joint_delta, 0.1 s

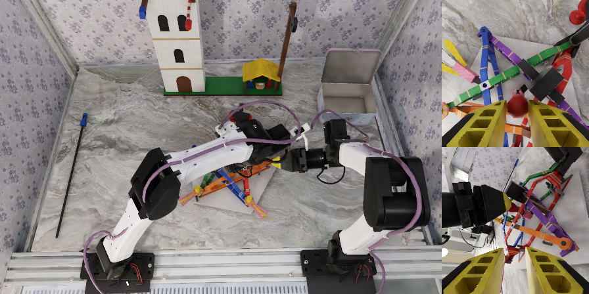R joints -1 92 42 -25 -73 -15, 265 -148 110, 8 95 -29, 49 -29 -82, 23. L joints -61 128 113 -79 -29 -92, 283 -17 105, 39 29 -87, 54 -84 -3, 22. Camera -152 2 953, 49 1 -87, -1 -100 -2

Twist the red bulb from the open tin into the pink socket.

L500506502498501496478
